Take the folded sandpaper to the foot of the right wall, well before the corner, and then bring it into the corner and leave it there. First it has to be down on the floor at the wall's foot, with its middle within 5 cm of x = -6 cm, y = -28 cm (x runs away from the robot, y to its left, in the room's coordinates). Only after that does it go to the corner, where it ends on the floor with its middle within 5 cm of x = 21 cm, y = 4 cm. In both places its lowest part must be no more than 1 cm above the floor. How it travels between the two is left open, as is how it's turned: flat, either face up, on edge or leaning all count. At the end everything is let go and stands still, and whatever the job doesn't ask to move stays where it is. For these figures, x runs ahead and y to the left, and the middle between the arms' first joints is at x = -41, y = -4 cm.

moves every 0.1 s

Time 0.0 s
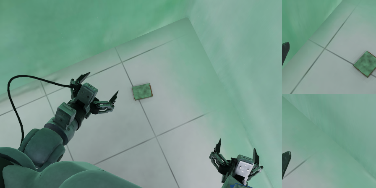C579 R570778271525559577596498471101e533700131 L472775318544556570583503445102e392701195

L502504500500502500467
L504509500500504500467
L513527500499512501475
L521543499498519502492e479518546
L523557500498524503500e480523560
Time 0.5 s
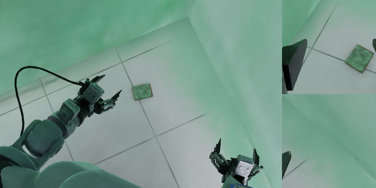C579 R570778271525559577596498471101e533700131 L479786318557558558570503429069e387706207

L526562499497526503500
L524564500497526503500
L524562501497525503500
L519556502498522503500
L516548502498519503500
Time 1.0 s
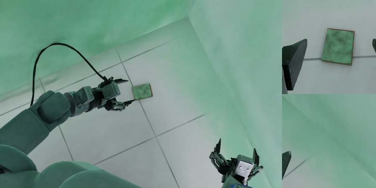C579 R570778271525559577596498471101e533700131 L492814317574562527533501406069e388718236

L510536502498514503500
L507526502499509502500
L503515501500505501500
L502509499
L501504499
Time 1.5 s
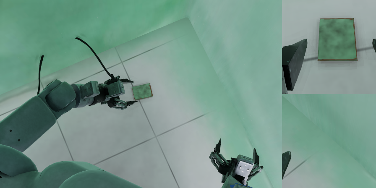C579 R570778271525559577596498471101e533700131 L495823318575564517522501402069e393722246

L501501499
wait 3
L503501500
L506502501
L511507502
L513511504
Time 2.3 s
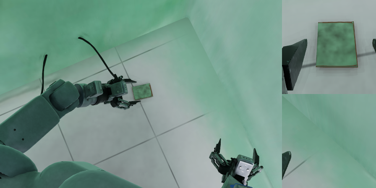C579 R570778271525559577596498471101e533700131 L497824318575564517521501402069e395724247

L512513504
L509514504
L505515502
L502514501
L500510501
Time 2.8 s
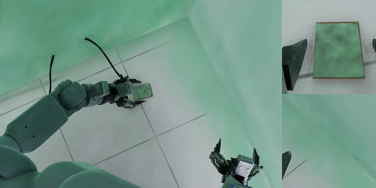C579 R570778271525559577596498471101e533700131 L502831319575563517521501402069e401727249

L500507501
L500504501
L500502500
hold
hold
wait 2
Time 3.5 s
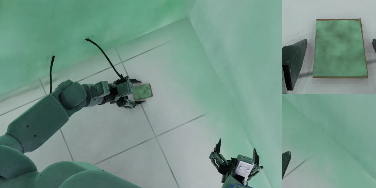C579 R570778271525559577596498471101e533700131 L502832320575563517521501402069e402728250

L500502500500501500468
L500504500500501500468
L498504500499500500476
L497504499499499501489
L497503499499499501489
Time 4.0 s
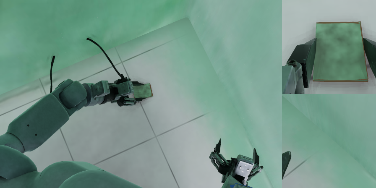C579 R570778271525559577596498471101e533700131 L503831320576563517521501402049e402728250

L497503499500500501489
L500499497
L503495496
L523488488
L541481482500501500490
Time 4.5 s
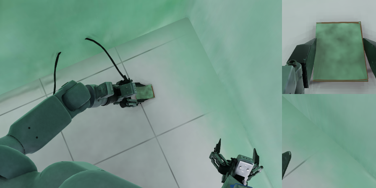C579 R570778271525559577596498471101e533700131 L507830317575564517521501402049e403728248

L560479473500503498490
L563483471500503499490
L564488470
L565489471500502498490
L564494470500503498490
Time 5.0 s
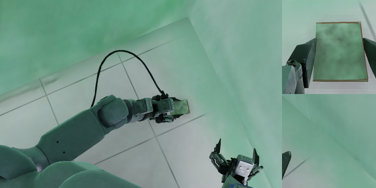C579 R570778271525559577596498471101e533700131 L538824302576563514517501401049e416733244

L561499471
L560503470500502500490e536508507
L559506469e537507511
L553510471500503501490
L549512471
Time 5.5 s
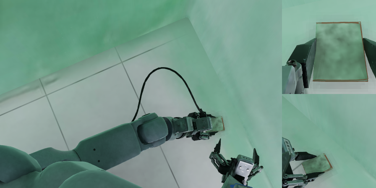C579 R570778271525559577596498471101e533700131 L567825287577563512514501401049e435737246

L537515479
L529516482499501500490e527500515
L517516489e516499520
L510514493
L505508496
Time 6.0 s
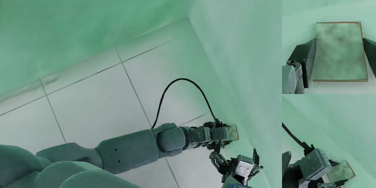C579 R570778271525559577596498471101e533700131 L579831281577563511513501401049e446737250

L502505497
L498504499e499499511
L497504499e498499510
L496504499
L497504499
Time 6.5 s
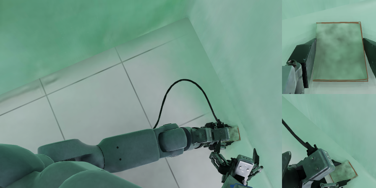C579 R570778271525559577596498471101e533700131 L580831280577562510513501401049e447737252

L497504499
L497504499
L497504499
L497504499
L494501502
L490498505500498501490
L479492524500492501490
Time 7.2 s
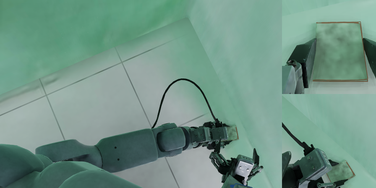C579 R570778271525559577596498471101e533700131 L577831282576564512515501401049e444737252

L473487540500487500490e473499508
L471485556500483499490e474498512
L473485558501484499490
L474487560500483499490
L471491562500482499490
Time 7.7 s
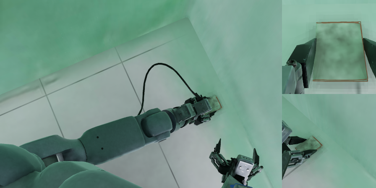C579 R570778271525559577596498471101e533700131 L561827310569564533543501410049e435737254

L471494562500482499490
L472495563500483499490e496498516
L472498564500483499490e500497521
L473498567502483500490
L475500564501483500490
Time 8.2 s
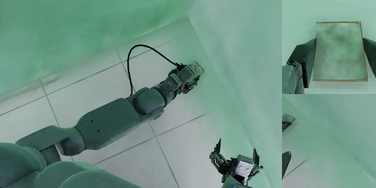C579 R570778271525559577596498471101e533700131 L546827341556564553568501427049e436736260

L476501563500483499490
L478503560500483499490
L480505556500484500490e518494529
L486507545500488500490e517492531
L490506539501491500490
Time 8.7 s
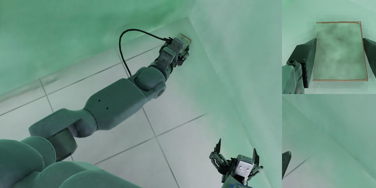C579 R570778271525559577596498471101e533700131 L537830367541564565584500446049e445734269

L494507526501493500490
L497506518500495500490
L498503512e506494515
L496503507e500495514
L500500500500500500490
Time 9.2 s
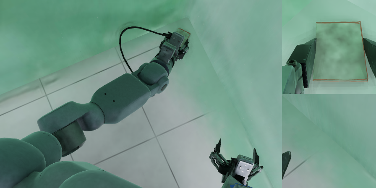C579 R570778271525559577596498471101e533700131 L537831372538563568587500451049e450732273

L500500500500500500490
L502500497
L503500499
hold
Le503501496
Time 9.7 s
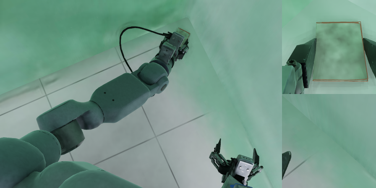C579 R570778271525559577596498471101e533700131 L537831372539563568587500451049e450732274

Le503501496
hold
hold
hold
hold
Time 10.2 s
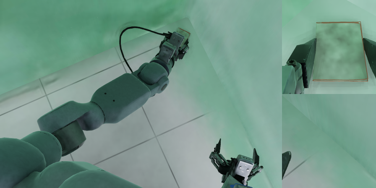C579 R570778271525559577596498471101e533700131 L537831372538563568587499451049e450732273

hold
L500500500500500500530
L500500500500500500530
L499499500500500500524
L500498501500500500508
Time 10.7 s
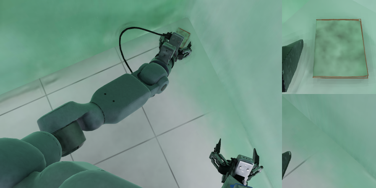C579 R570778271525559577596498471101e533700131 L537832371538563567587499451077e449733273

L499492499e488499506
L498487498e482500505
L494471485
L491458472
L489458465
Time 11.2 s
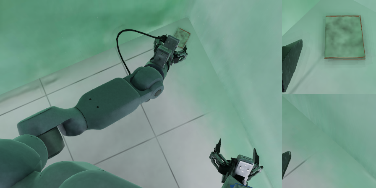C579 R570778271525559577596498471101e533700131 L530822364537564567588500452078e436734270

L491460468
L495472479e472498491
L498484488e483497500
L501492496
L502496498
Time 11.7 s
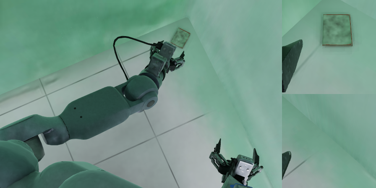C579 R570778271525559577596498471101e533700131 L528813357538563567587499451078e425733265

L501498499
L501498499
L501498500
hold
hold
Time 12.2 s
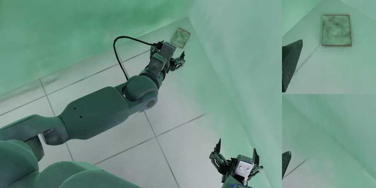C579 R570778271525559577596498471101e533700131 L528813357538563567587499451078e425733265

hold
hold
hold
hold
hold
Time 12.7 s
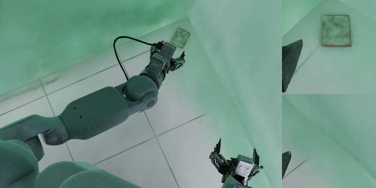C579 R570778271525559577596498471101e533700131 L528812357538563567587499451078e425733265

hold
hold
hold
hold
hold
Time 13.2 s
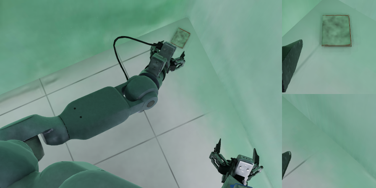C579 R570778271525559577596498471101e533700131 L528812357538563567587499451078e425733265

done
